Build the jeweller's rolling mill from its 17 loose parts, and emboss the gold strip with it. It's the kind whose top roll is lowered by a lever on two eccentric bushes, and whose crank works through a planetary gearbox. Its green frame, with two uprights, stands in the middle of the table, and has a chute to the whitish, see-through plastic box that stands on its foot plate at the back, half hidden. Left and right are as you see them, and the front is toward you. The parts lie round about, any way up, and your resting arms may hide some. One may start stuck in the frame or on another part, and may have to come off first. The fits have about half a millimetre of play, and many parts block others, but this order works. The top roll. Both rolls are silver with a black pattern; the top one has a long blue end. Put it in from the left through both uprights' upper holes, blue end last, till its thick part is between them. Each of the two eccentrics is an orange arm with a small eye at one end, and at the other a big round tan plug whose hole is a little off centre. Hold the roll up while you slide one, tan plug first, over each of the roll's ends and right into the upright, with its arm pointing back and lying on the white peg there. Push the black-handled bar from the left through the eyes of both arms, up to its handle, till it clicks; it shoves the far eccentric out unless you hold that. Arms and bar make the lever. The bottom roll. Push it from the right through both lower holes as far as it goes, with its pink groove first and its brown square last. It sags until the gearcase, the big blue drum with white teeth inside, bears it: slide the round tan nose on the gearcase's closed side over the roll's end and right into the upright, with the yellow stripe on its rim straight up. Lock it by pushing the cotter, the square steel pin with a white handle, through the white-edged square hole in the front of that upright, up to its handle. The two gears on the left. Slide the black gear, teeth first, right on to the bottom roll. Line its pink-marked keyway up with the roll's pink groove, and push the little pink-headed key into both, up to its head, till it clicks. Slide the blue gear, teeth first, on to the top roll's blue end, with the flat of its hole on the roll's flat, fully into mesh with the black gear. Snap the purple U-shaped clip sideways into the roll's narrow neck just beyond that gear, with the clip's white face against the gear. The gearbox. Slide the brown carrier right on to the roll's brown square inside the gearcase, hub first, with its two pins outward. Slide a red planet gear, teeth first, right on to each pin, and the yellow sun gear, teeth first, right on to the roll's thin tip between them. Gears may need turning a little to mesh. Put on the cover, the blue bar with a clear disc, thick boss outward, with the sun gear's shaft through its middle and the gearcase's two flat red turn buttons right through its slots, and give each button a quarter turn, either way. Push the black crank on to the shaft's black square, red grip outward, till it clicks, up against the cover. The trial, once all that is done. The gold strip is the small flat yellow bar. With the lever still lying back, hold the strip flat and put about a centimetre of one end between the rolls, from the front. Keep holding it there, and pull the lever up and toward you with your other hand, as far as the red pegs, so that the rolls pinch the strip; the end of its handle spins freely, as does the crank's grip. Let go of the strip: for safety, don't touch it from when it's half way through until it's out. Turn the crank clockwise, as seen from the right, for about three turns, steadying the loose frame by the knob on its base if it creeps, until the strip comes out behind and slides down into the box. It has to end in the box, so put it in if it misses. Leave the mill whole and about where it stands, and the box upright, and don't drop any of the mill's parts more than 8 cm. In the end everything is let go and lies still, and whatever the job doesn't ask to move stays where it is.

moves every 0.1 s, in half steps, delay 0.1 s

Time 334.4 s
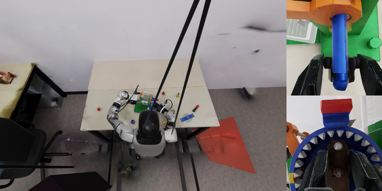C562 R515757371426505566497599488024e548756301 L480758373558582504479519404039e441721328

hold
hold
L500500500502498500490
L502500500506498501490
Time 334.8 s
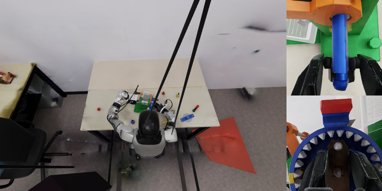C562 R515757371425506566497599488024e548756301 L480758374558582504480519404039e440721328

L502498500508500499490
L502500498508500499490
L504502499
L507502497e494490499
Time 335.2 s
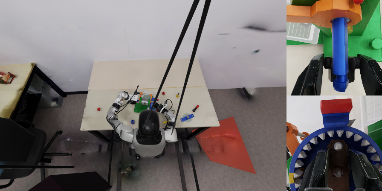C562 R515757371425506566497599488024e548756301 L481758374558581508480523405039e439721327

L509502497e496488501
L509504493
L514504492
L515502494
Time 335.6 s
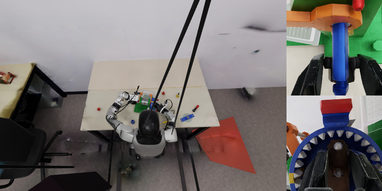C562 R515757371425506566497599488024e548756301 L481758374557582509481524405039e439720327

L519502493
L524500492
L500500500500500500490
hold
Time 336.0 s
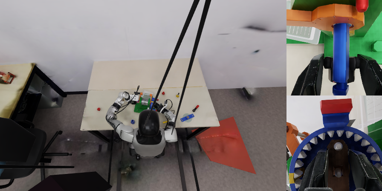C562 R515757371425506566497599488024e548756301 L481758374556582510483523404039e439720327

hold
hold
hold
L505502497498502498490
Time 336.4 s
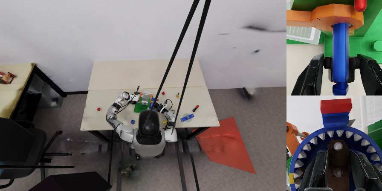C562 R515757371425506566497599488024e548756301 L481758374556582510482524405039e439720327

L507504493497506495490
L509502493498504498490
L511502494
L517502493
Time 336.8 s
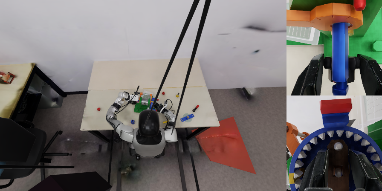C562 R515757371425506566497599488024e548756301 L481758374557582509481523405039e439720327

L521502494
L523500494
L525500494
L517498497
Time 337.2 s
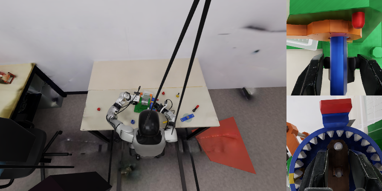C562 R515757371425506566497599488024e548756301 L484759373557582509481523405039e439720328

L517498497
L517500495
L517500497
L515498494
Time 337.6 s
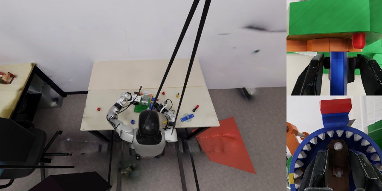C562 R515757371425506566497599488024e548756301 L487759372557582508481523405039e440721328

L517498495500504500490
L515498494
L511498496
L511498496
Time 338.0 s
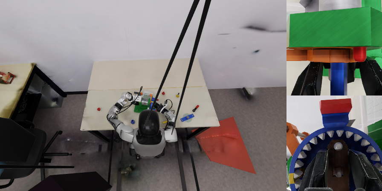C562 R515757371425506566497599488024e548756301 L487759372557582508482523404039e440720329

L511498496
L511498496
L511498496
L511498496
L509498497
L509498497
R502500500 L507500497500502498490
R504500501 L502502498500500500490
R502500502500502500526 L504502499500500500526
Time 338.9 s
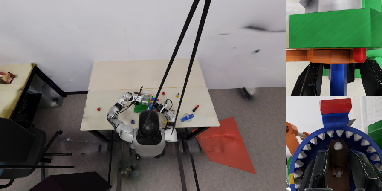C562 R515757371425506566496599488024e547756301 L487759372556582508481523404039e440721329

R502500500500502500526e489500502 L504502499500500500526
R502500500500500500521 L502502498500500500522
R503500496500500498506 L498500502500498500505
R500500498502498498505
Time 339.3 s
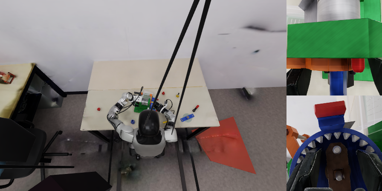C562 R515757371426506567496599487043e546756301 L489759372557582508481523405063e441721329

R500500498502498498505 L496500501
R500500498502498498505 L496500501
R523498486513500496505
R543498473526500492505 L496500501
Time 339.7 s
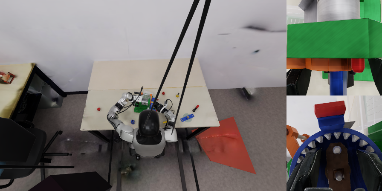C562 R515757371426505567496599488044e547756301 L489759372557582508481523405064e441721329

R559498465532500491505 L496500501
R555502465528498491500 L496500501
R542506471520498491500 L496502501
R534500479509500493484
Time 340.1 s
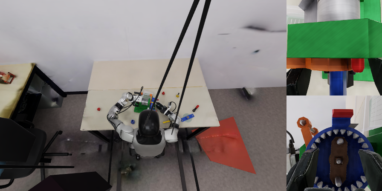C562 R524756366426494567499600507049e553755298 L489759372557582508481523404064e441721329

R531494485503500496484
R528490489500500498490
R526492488
R522496490
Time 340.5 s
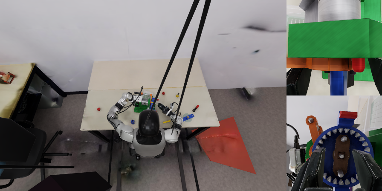C562 R527754365425494566500600510033e555755297 L489759372557582508481523405064e441721329

R522496492
R522496492
R524496492
R520498491
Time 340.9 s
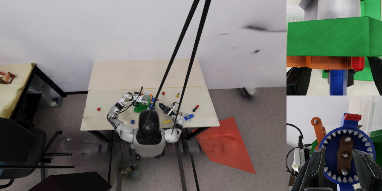C562 R529752364425493566500600510033e557754297 L488759372557582508481523404064e440721329

R515502492
R511506494
R509508493
R509508495
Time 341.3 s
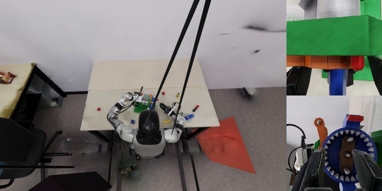C562 R531751364425493566500600510033e558754297 L488759372557582508481523404064e440721329

R509508495
R509508495
R509508495
R509508495
R509506495
R509506495
R507506495
R507506497
R507506497
R507504497
R507506497
R507506497
R507504497
R507506497
R507506497
R507506497
R507506497
R507506497
R507506497
R507506497
R505504497
R502504498
R496506499497498493500e500500502
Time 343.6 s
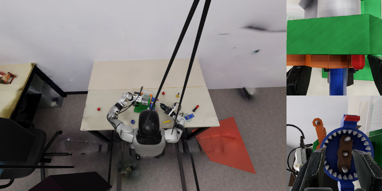C562 R531752364425494566500600509033e558754297 L488759372557582508481523404064e440721329

R483518503496492475500e504496513
R472534509495484448500e507492528
R471550515495478420500e511486544
R488562522495480396500e511480555
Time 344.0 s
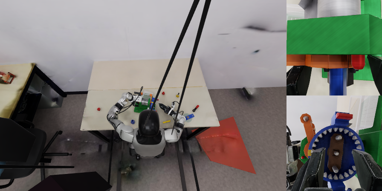C562 R528757365422515561525597507033e559752301 L488759372557582508481523404064e440721329

R521562530498488380500e512474559
R560546543503500373500e512470559
R592520554511512374500e511466557
R612488558516520381500e509466552
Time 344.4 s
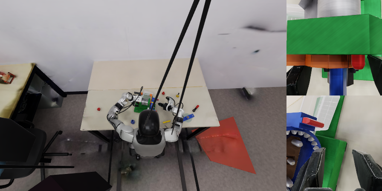C562 R535765371444559558577563510033e561748310 L488759372557582508481523404064e440721329

R613462552520524396500e507468544
R597450541520524418500e504472533
R568460528515518448500e503482521
R536476514509510473500e502490511
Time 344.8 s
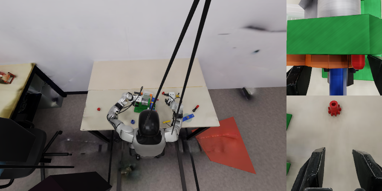C562 R554759380493571570600506503033e563743317 L488759372557582508481523404064e440721329

R517488507504506489500
R507492505503504494500
R503492505
R501492504
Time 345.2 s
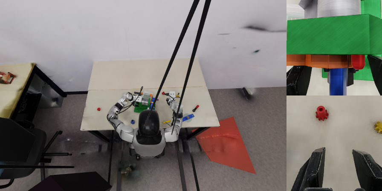C562 R556759380498571570600501501033e563743318 L488759372557582508481523404064e440721329

R501492504
R501490506
R501490506
R501490506
R501492504
R501492504
R501492504
R501492504
R501492506
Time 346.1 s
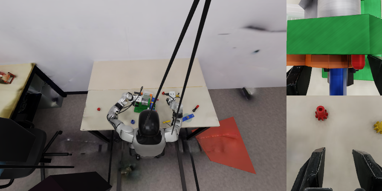C562 R556759380499571570600501501033e563742319 L488759372557582508481523404064e440721329

R501492506
R501492504
R501492504
R501492504
R501492504
R501492506
R501492506
R501492506
R501492504
R501492504
R501492504
R501492504
R491506529
R481520554
R487522553
R487522555
R487520555e498480522
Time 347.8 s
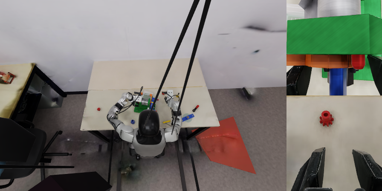C562 R552763386498572570600502502033e563741320 L488759372557582508481523404064e440721329

R489520555e494478525
R496512536
R497508530504502499500
R491502531
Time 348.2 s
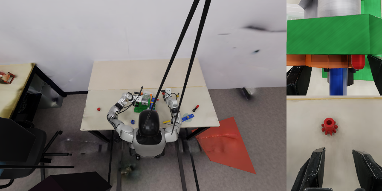C562 R550768393498572569600501501033e562738324 L488759372557582508481523404064e440721329

R492502533
R495500528
R496498526
R496496524
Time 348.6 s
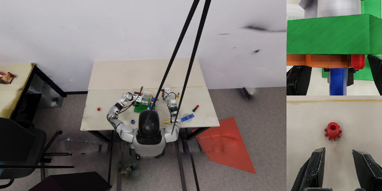C562 R549770396498572570600502501033e560737326 L488759372557582508481523404064e440721329

R496494524
R496494524
R496492522
R499490518
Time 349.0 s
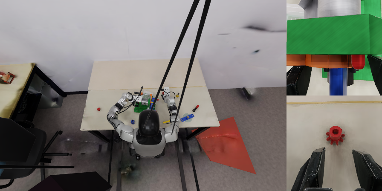C562 R548772399498572570600502501033e559736327 L488759372557582508481523404064e440721329

R500486514
R498484512
R498482510
R498482510
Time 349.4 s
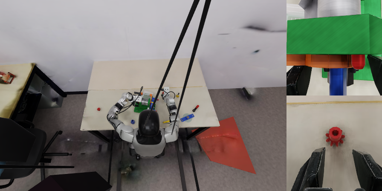C562 R548772399498572569600502500033e558736328 L488759372557582508481523404064e440721329

R498482510
R498484510
R498484510
R498486510
R499486508
R499488508
R499488508
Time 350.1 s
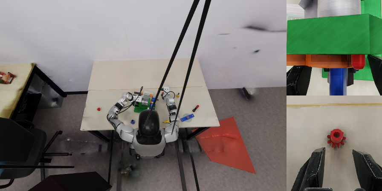C562 R548772400498571570600502501033e558736328 L488759372557582508481523404064e440721329

R501488508
R501488508
R501488508
R501488506
R501488506
R501492506
R499492506
R501492504
R501492504
R499492504
R499492504
R499492504
R499494504
R499494504 L488480498
R501494504 L476462496
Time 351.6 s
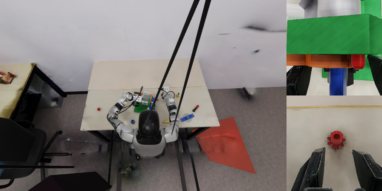C562 R548771400499571570600501501033e558736328 L487759372556582509482522404064e440720328

R501494504 L470446495
R499494504 L475442494
R501494504 L462462498501488492500
R501494504 L451484504504472487500
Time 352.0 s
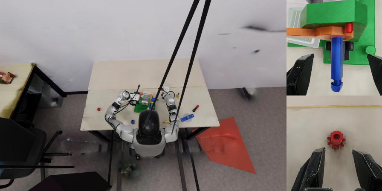C562 R548771400499571570600501501033e558736328 L480750372556582510484523404064e436717325

R501494504 L446496507505460483500
R501494504 L450496510505458483500
R501494504 L453494512505458485500
R502494502 L453496512505456485500
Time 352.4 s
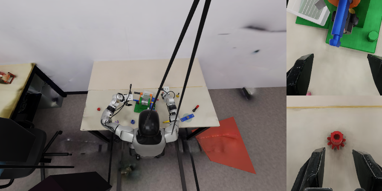C562 R548771400499571571600501501033e558736328 L471751372558578525508525403064e431716318

R502494502 L455496515502454488463
R502496502 L459496513502454488463
R500496502 L463498514499454492476
L463504512497454493494
